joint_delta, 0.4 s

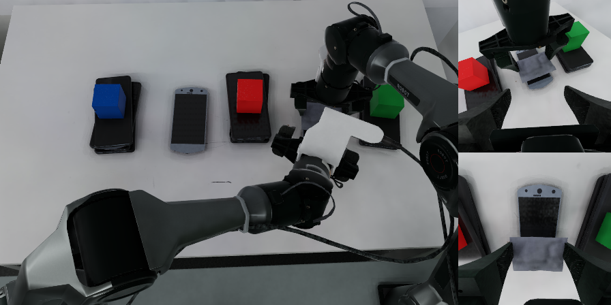R joints 17 115 -82 -3 63 23, 367 -188 47, 2 -2 -100, -9 -100 2, 81. L joints -72 121 -88 58 39 -85, 281 -157 80, 67 -26 -70, -41 -91 -4, 93. Camera -13 11 728, 40 -2 -92, -2 -100 1

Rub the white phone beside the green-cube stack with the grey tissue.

R495492488498495497496 L552419581451539562501
